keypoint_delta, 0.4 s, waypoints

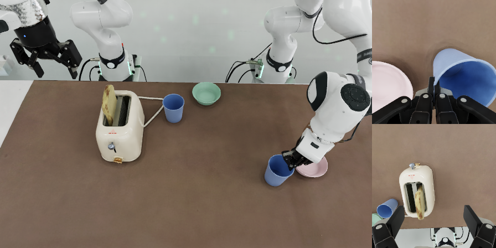R -323 498 510, 3 100 -4, -100 3 9, 87. L 354 798 409, -10 99 -1, -99 -10 -8, 3. Camera 884, 1 81 59, 100 -1 0

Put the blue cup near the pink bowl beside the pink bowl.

L506501500502501501493500500
